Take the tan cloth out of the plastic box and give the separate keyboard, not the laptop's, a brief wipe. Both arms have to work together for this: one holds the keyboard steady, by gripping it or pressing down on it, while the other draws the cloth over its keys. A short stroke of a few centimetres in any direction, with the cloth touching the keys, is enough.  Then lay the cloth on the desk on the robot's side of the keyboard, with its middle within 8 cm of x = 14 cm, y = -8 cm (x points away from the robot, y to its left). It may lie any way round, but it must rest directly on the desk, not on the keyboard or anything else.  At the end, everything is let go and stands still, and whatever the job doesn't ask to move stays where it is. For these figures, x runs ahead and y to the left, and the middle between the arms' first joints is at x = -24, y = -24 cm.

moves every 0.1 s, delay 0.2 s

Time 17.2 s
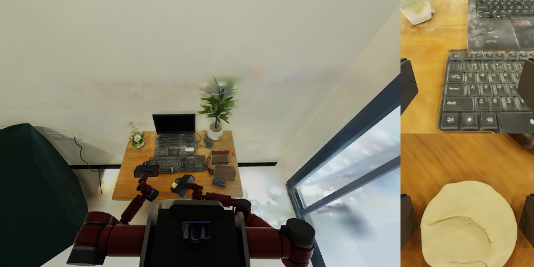C552 R467801368444575535554501584078e568746314 L420783399495558581600501505077e397776289

R516474494
R515472492
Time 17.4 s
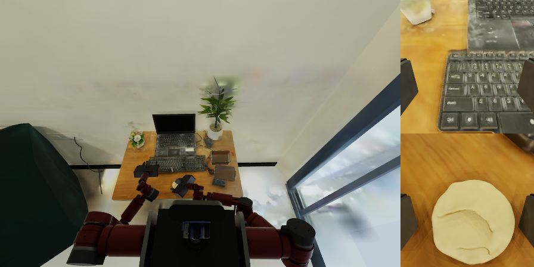C552 R468797366444575535554501584078e571746317 L420783399495558581600501505077e397776289

R515472492
R512479494
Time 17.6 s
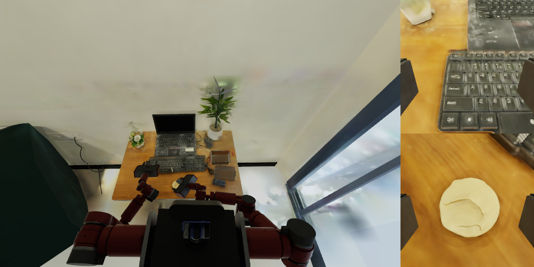C552 R472792364444575535554501584078e575746319 L420783399495558581600501505077e397776289

R508485496
R504492498
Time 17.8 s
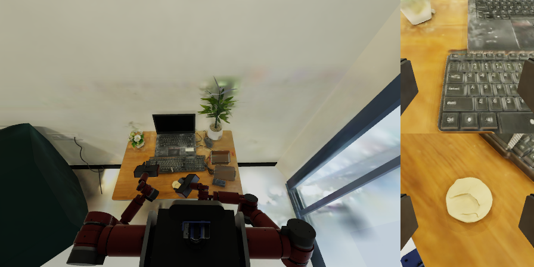C552 R475786362444575535554501584078e578746321 L420783399495558581600501505077e397776289

R501498500
hold
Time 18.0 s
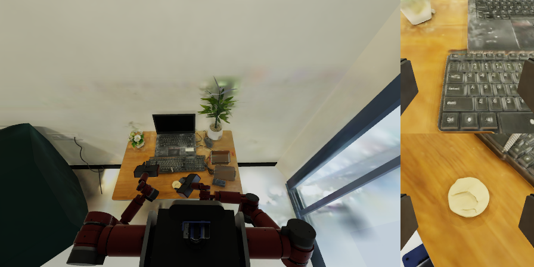C552 R476784361444575535554501584078e580746321 L420783399495558581600501505077e397776289

hold
hold
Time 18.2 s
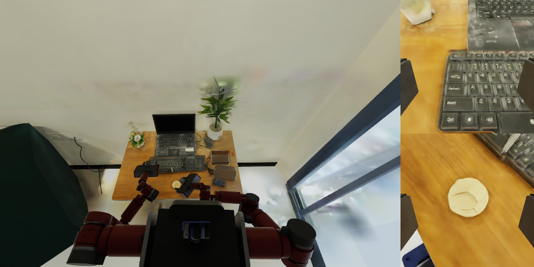C552 R476783361444575535554501584078e580746321 L420783399495558581600501505077e397776289

hold
hold
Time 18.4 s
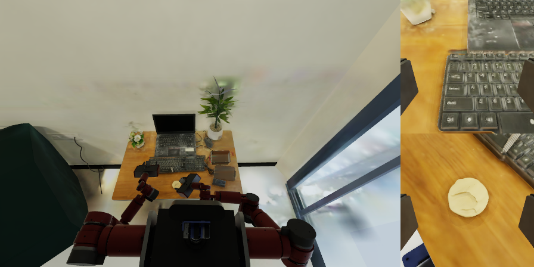C552 R476783362444575535554501584078e580746321 L420783399495558581600501505077e397776289

hold
hold
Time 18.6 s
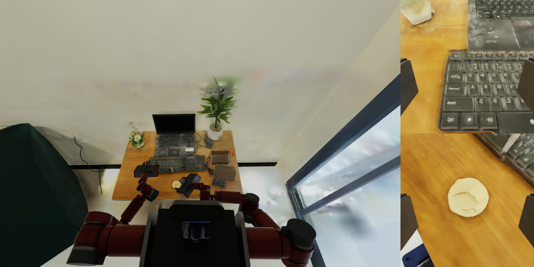C552 R476783362444575535554501584078e580746321 L420783399495558581600501505077e397776289

hold
hold
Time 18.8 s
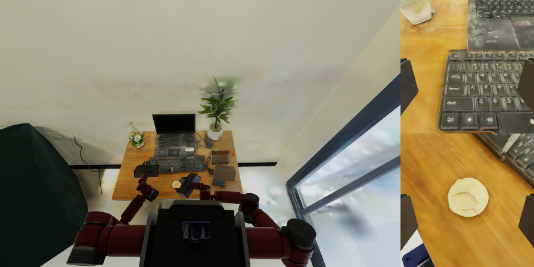C552 R476783362444575535554501584078e580746321 L420783399495558581600501505077e397776289

hold
hold
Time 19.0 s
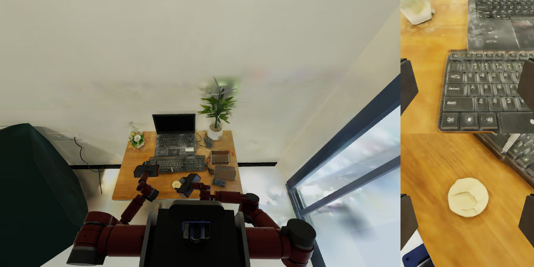C552 R476783362444575535554501584078e580746321 L420783399495558581600501505077e397776289

hold
hold
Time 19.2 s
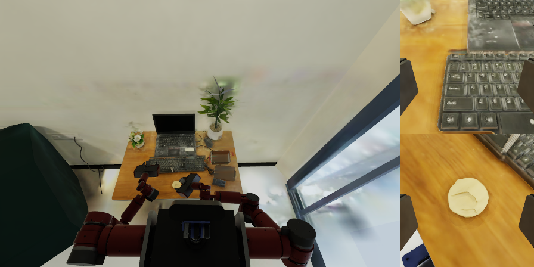C552 R476783362444575535554501584078e580746321 L420783399495558581600501505077e397776289

done
